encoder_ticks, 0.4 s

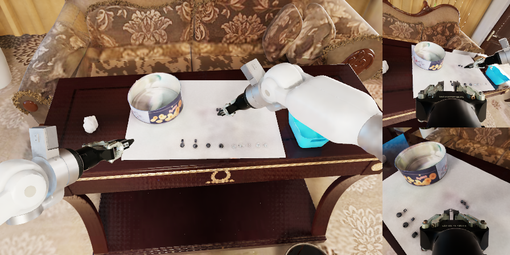R joints 44 71 -103 54 114 -34 -20, 762 -74 53, 43 42 -80, 62 -78 -7, 9. L joints -83 -20 119 -115 -128 17 -7, 566 197 169, 71 -50 -50, -36 -86 37, 24. Camera 86 58 765, 66 -3 -75, -5 -100 0
2553,2852,877,2657,3340,1658,1819,9,1104,1826,3405,743,596,2238,1965,24

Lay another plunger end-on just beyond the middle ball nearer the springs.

2567,2868,805,2626,3209,1773,1587,0,1104,1826,3405,743,596,2238,1965,25
